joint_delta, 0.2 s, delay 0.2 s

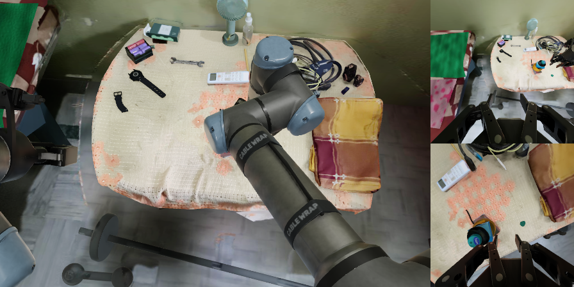R joints -61 -112 -90 -68 90 56, 608 -63 143, 0 0 -100, -45 -89 0, 46. L joints -44 -54 -109 -85 71 43, 376 322 420, 48 2 -88, 0 -100 -2, 68. Camera 149 11 948, 45 4 -89, 9 -100 0

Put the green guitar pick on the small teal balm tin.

R450510338653500782499 L500500500500500500499
